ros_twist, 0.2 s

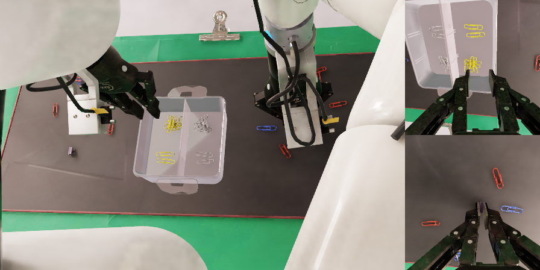R 422 -191 21, 0 0 -100, -14 99 0, 6. L 420 44 81, -1 -21 -98, 8 97 -21, 26. Camera 4 -205 865, 42 18 -89, 5 -98 -17

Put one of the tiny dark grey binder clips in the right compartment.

right_twist: {linear: {x: -0.002, y: 0.022, z: 0.049}, angular: {x: 0.02, y: 0.00, z: -0.03}}
right_gripper: {position: 0.000}
left_twist: {linear: {x: -0.016, y: 0.078, z: 0.007}, angular: {x: 0.11, y: 0.01, z: 0.11}}
left_gripper: {position: 0.028}
